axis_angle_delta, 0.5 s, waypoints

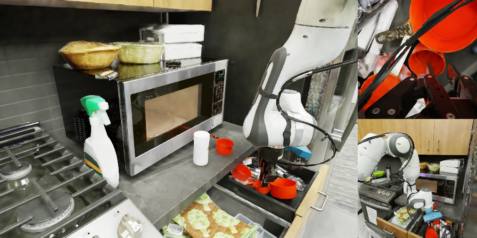R 420 -246 -69, 7 -7 -99, -71 70 -10, 25. Camera 147 451 451, 66 -65 -38, -70 -71 1

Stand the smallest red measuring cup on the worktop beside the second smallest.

position: 0.3 -0.3 -2.7; rotation: 0.27 -0.10 -0.96 0.3; gripper: 2.4
